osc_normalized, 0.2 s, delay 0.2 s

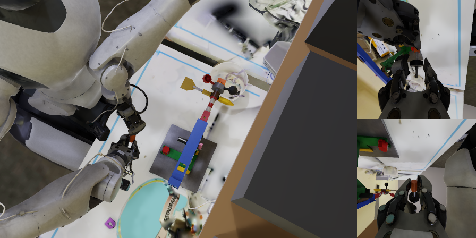R 265 -111 156, -7 64 -76, -99 -11 0, 15. L 257 -69 205, 32 -26 -91, -85 34 -39, 35. Camera 508 -254 1199, -13 26 -96, 90 44 0

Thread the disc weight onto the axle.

[0.000, 0.000, 0.000, 0.000, 0.000, 0.000, 1.00, 0.004, -0.024, -0.026, -0.004, 0.001, 0.004, 1.00]
